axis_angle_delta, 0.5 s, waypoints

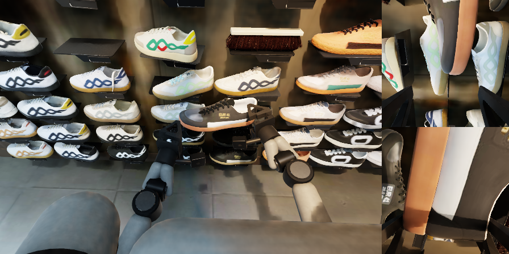R 552 -132 170, 95 30 -7, -1 28 96, 78. L 469 118 167, 98 -22 1, 1 0 -100, 73. Base. Camera 65 63 622, 68 2 -73, 3 -100 0

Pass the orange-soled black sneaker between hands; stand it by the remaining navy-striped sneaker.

right gripper: 5.6
left rotation: 0.67 -0.67 -0.31 0.1; gripper: 7.4
base: 0.1 2.3 0.0
